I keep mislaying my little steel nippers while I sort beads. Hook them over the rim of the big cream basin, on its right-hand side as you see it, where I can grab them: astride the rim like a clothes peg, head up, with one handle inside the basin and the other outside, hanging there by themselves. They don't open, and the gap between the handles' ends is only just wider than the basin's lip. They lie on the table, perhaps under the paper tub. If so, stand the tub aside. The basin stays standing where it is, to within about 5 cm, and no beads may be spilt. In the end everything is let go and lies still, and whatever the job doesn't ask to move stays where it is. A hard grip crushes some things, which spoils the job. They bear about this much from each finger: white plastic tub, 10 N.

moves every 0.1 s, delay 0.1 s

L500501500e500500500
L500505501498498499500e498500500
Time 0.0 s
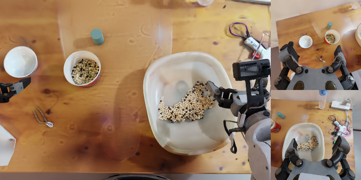C578 R558662292488558580599502513121e568656169 L415657296524559577596498471121e425652181

L501511501495496498500e496499501
L502517500492494497500e494499501
L502521500490493497500e492499501
L503525499488492497500e490498502
L503528497487490497500e490498502
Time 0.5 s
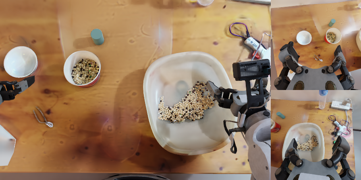C578 R558662292488558580599502513121e568656169 L415664297519567572598490483121e422652181

L503531494486489497500e489498501
L503534491485488498500e488497501
L503535488485487498500e487497502
L503534485485486499500e487496502
L502534482485485500500e487496502
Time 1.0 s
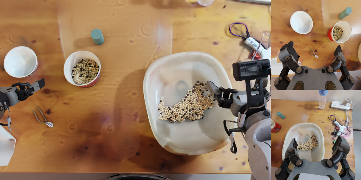C578 R558662292488558580599502513121e568656169 L416680292507583555598484511121e417650182

L502533480485486500500e488496502
L501531478486486501500e488496502
L499528479488486502500e489496501
L499525479489488502500e490496501
L499522480491489502500e491496501
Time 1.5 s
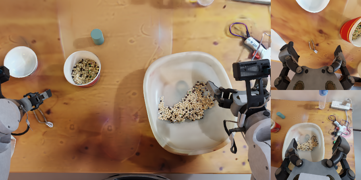C578 R558662292488558580599502513121e568656169 L415696282493594533591492541121e411648183

L498518482493490502500e492497500
L498515484494492502500e493497500
L498512488495494502500e495498501
L499507493497497501500e497499501
L500502498e498499501
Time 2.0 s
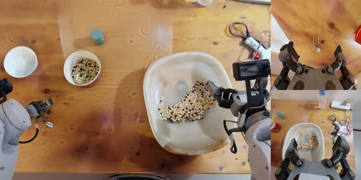C578 R558662292488558580599502513121e568656169 L414704275486597521583500556121e408647183

hold
hold
hold
hold
L500504500500500500460
L499507500500500500460
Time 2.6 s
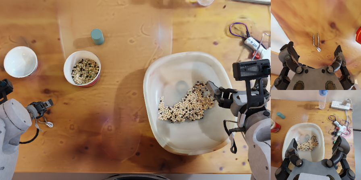C578 R558662292488558580599502513121e568656169 L414704274486597521583500556115e407647183

L500506500500500500460
L500506499500500500460
L500507499500500500469
L500507499500500500483
L500507500
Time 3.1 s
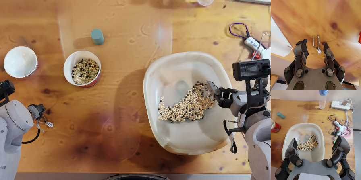C578 R558662292488558580599502513121e568656169 L414707275486597521583500556049e409647183

L500507500e510504499
L500506499e510504499
L501506499
L500507499
L500507499
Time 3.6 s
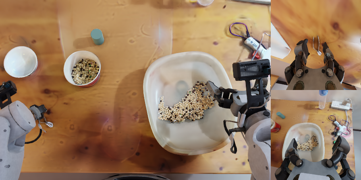C578 R558662292488558580599502513121e568656169 L414710275486597521583500556047e411649182

L500506499
L500506500
L500506500
L500504500
L500503500
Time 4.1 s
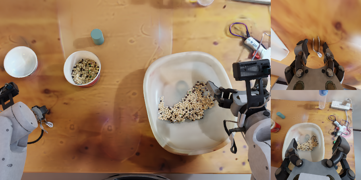C578 R558662292488558580599502513121e568656169 L414713274486597521583500556047e412649182

L500503500
L500504500
L500500500
L500500500
hold
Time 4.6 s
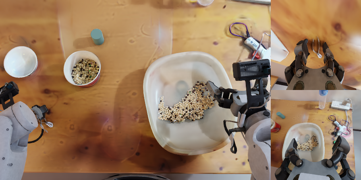C578 R558662292488558580599502513121e568656169 L414713275486597522583500556047e413649182

hold
L500501500501500500460
L500501500501500500460
L500501499500500500467
L501500499500500500478
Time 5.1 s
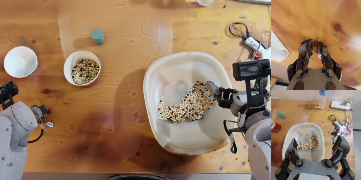C578 R558662292488558580599502513121e568656169 L414713275485596522583500556024e413649182

L501500499500500500478
L500500500500500500478
L500491500
L500481500
L498470505507500502490
L497465507512501504490
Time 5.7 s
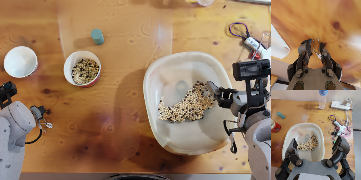C578 R558662292488558580599502513121e568656169 L414709275486596523583499556024e412649181

L497467505514500504490
L497469505515500504490e511502476
L498482502509500503490e511503485
L500494500
L499498501
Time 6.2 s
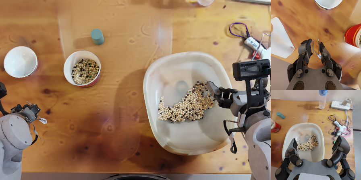C578 R558662292488558580599502513121e568656169 L414696277481589541583493555024e413649173

L499498502
L499498502
L499498502
L499498501
L499498501
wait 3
R496498501501499503495 L506493503504501498490
R491495502501497507495 L511487506508502497490
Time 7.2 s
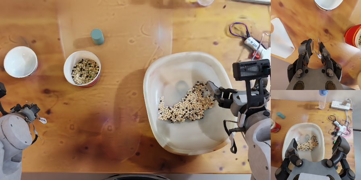C578 R558661292488558581599503513120e567656169 L414695277481589542583492554024e414649172

R485492503501495512487 L521477509514503495490
R482490505502495515490 L528471512518504493490
R476486507503493521480 L536462516523505491490e533502474
R470483507504491525485 L540457518526506490490e536500473
R469481509504491527475 L543454518528506489490
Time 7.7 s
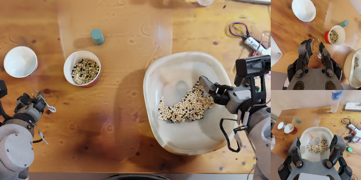C578 R547656294463547580592530525099e564657171 L427679285495571570585466540024e423650163

R466481509504490528483 L543454518529506489490
R466481509504490528474 L545456518529506488490
R465481509503490529483 L546457518529507488490
R465481509503490529476 L546458519529507488490
R465481509504490529485 L546459520529507489490
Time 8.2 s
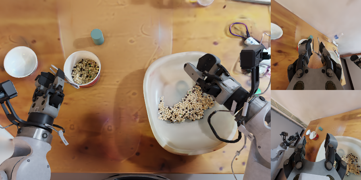C578 R529645298432513572560567544061e557657178 L449654294516522596577437502023e436649156

R466482509504490528480 L547459521529507489490
R465482509503489527487 L547459521529507489490
R468483508503490525492 L543463520527507490490
R471485507503491522500 L540466519525507491490
R475488506502493519500 L535471517521506492490
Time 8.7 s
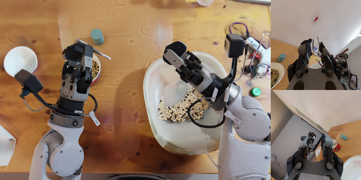C578 R513636302424472558514580558038e549656187 L471632304526467591562433458023e442652169

R477489506502494517500 L531475515518505493490
R481491504501494514500 L526479512515504494490e500500538
R484492503501495511500e500497513 L522483511513504495490e498499535
R489494503501497508500e504498509 L518488507509504498490
R491498502501497504500 L513492506506502499490
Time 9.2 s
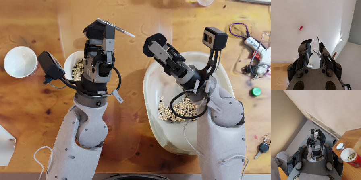C578 R504630304429450550487578561038e545654195 L483621309527439575551443436023e444652187

R496499501 L507495502503501498490
L504499501
L502500499
L502501499
L502501499
L502500500
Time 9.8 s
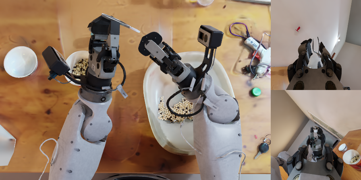C578 R502630305429448548484577561038e545654196 L485619310526436572549444433023e445652191

hold
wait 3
R497495503
R494490505
R491489506499500500500
R491489506
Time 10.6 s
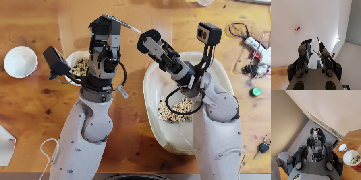C578 R501628306429448548485578561038e545653197 L486620310526436572549444433023e445652191

R491491505e503499505
R491491506e505499506
R494497503500500499462
R498499501500500499462
R500501500500500500476
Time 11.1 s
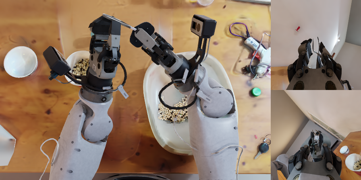C578 R498625309429449548485578561019e545653199 L486619310527436572548444433023e445652191

R500499500500500500487
R500499500500500500487
R500499500500500500487
R500499499
hold
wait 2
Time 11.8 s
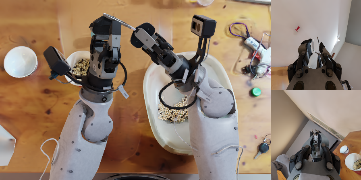C578 R498625309429449549485578561013e545653199 L486619310527436572548444432023e445652191

hold
L499501500500500501530
L499501500500500501530
L499501500500500500525
L500500500501500500507
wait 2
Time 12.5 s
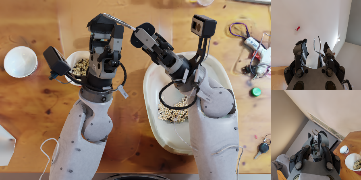C578 R498625309429449548485578561013e546653199 L486620310527436572549445433051e445652191

hold
R511508499 L497507491
R523516497 L493515482
R534524495500497492490 L487520476
R538525493500494484490 L483519474
R543523492501492476490 L483514480
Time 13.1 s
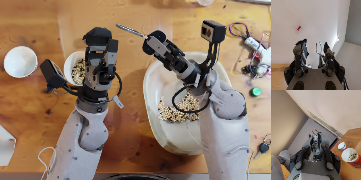C578 R506631306424453545487579560013e553653199 L482625303527435571549445432051e443653185

R545521489502490471490 L485510485
R550522489501490467490 L492504492
R552523489500491465490 L497502497
R553523488498495464490e568476501
R553523488497497464490e568471496
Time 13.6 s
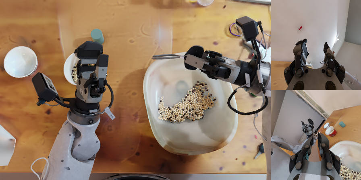C578 R528643299405501530519578559013e579649202 L477628298527436572549445432051e439653180

R554527485494500463490 Le494500501
R554526486493503463490 Le493500501
R553524485492506465490 L502499500
R553523485491509467490e545463486
R549522486491511471490e542461487
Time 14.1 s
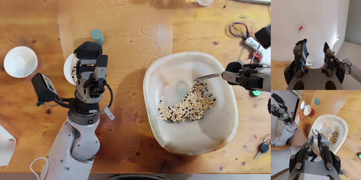C578 R553656291425560529566560546013e604636197 L477628298527436572549445432051e438653180

R549523486490512471490
R541517488491511477490
R534513490493511482490e518474496
R528511493495510485490e517474498
R525509494495507487490
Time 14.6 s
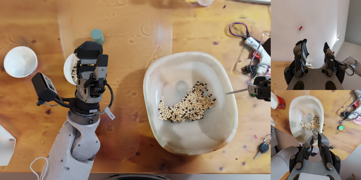C578 R573667285462588527592533520013e617622193 L477628298527436572549445432051e438653180

R518506496497505491490
R512503498498504494490
R506501499499503496490e506488501
R502499501e505489501
R504498501
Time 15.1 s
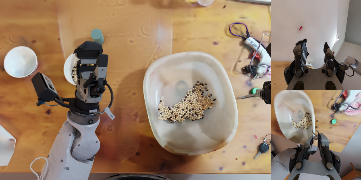C578 R579669283475594524597523512013e620617193 L477628298527436572549445432051e437653180

R502499501
hold
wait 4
R500502500500500501490
R499505500
R499507499
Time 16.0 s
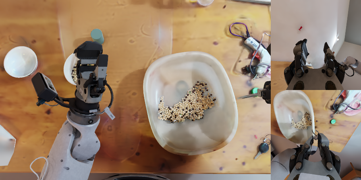C578 R579670283475593525597523512013e620616193 L477628298527436572549445432051e437653180

R498507500500499501490e503494500
R497508499e503493501
R502507499499500500490
R500506500
R498506501
